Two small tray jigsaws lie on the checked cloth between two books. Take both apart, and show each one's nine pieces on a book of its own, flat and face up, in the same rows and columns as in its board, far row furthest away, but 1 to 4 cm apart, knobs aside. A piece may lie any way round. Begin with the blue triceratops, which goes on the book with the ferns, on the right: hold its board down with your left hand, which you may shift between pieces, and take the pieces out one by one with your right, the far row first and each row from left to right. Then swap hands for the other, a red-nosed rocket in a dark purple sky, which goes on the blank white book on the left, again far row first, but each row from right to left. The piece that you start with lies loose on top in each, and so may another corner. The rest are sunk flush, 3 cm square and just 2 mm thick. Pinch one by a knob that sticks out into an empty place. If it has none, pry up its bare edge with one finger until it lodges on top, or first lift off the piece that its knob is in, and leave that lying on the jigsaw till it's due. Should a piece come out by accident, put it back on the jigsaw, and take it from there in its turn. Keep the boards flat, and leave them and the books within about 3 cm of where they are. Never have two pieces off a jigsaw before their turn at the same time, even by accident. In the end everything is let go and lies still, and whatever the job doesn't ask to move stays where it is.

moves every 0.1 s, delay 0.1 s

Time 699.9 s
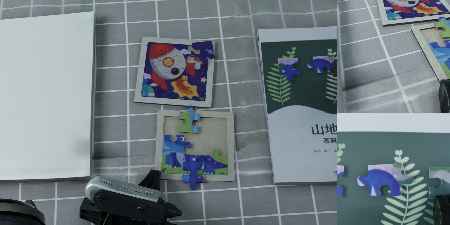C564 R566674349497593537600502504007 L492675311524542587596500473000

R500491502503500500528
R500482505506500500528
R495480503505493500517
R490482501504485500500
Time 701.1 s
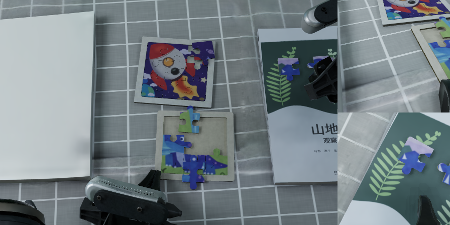C564 R549668345479591536587500550035 L492675311524542587596500473000

R464495485500482500500
R468495486500484500500
R465495486500482499500
R461495486501481499500
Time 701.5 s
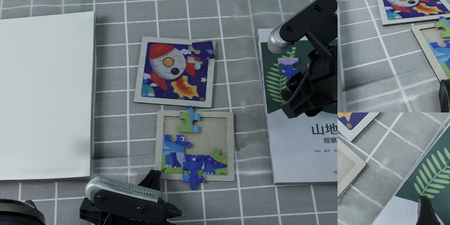C564 R539668340473591532577500564035 L492675311524542587596500473000

R466495488501483500500
R464498485500482500500
R461499484500481499500
R467498487500484499500
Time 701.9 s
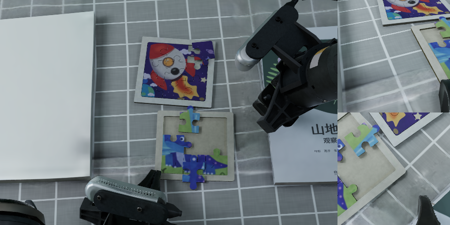C564 R526667336468591527562498578035 L492675311524542587596500473000

R465499485500482499500
R463500484499480499500
R471499488499483500500
R472500487499483500500
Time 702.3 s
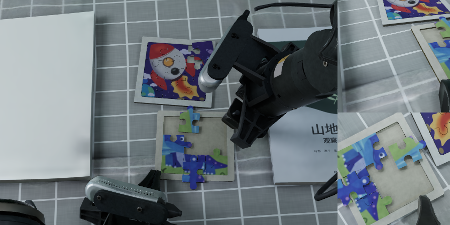C564 R515668332464591521546498589035 L492675311524542587596500473000

R473500487500483500500
R475500488500483499500
R477500488500483499500
R481500490500484499500
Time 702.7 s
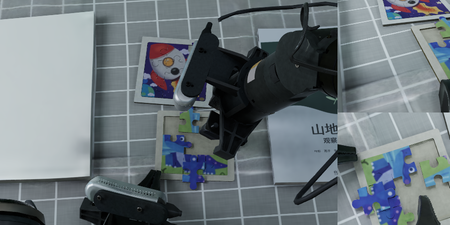C564 R509669329462591516533497595035 L492675311524542587596500473000

R483500491499486500500
R486500492499488500500
R489499493499491500500
R490499493500490500500
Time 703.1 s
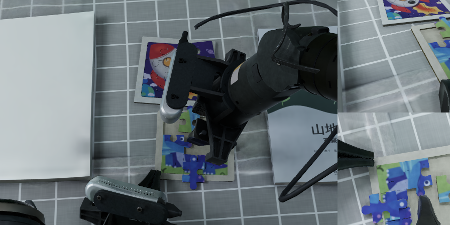C564 R504670328461591511520497598035 L492675311524542587596500473000

R490500493500488500500
R490502492499486500500
R490502492499487500500
R492500493499491500500
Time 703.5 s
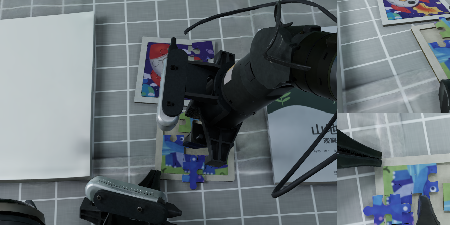C564 R503672327460591507508496600035 L492675311524542587596500473000

R494498495499494500500
R496497496499496500500
R496496496499497501500
R496496496
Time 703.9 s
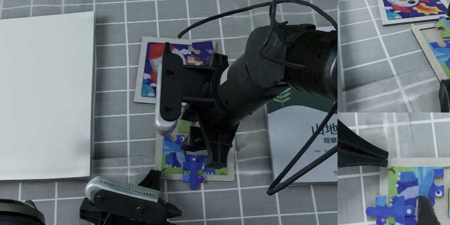C564 R502672326460591505505496600035 L492675311524542587596500473000

R496497496
R497497497
R498498499
R499499499
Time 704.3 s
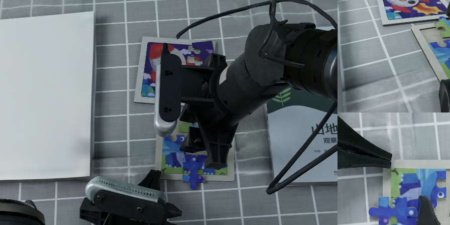C564 R501671325459591504504497600035 L492675311524542587596500473000

hold
hold
hold
R501504499499500499479
R501508498499500498479
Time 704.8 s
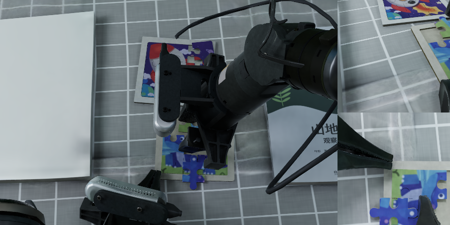C564 R501671325459591504503497600024 L492675311524542587596500473000

R502510497498500498490
R502511497498500497500
R503511498498501497500
R503511498498501498500
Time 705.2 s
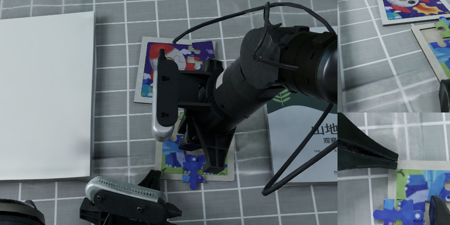C564 R501674324461592502503500600014 L492675311524542587596500473000

R504511498498501498500
R504509499
R503507499
R502505499
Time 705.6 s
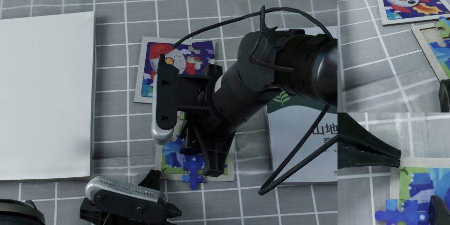C564 R501676324462592500503501600014 L492675311524542587596500473000

R502504499
R502503499
R502503499
R502503499
R502503499
R502502499
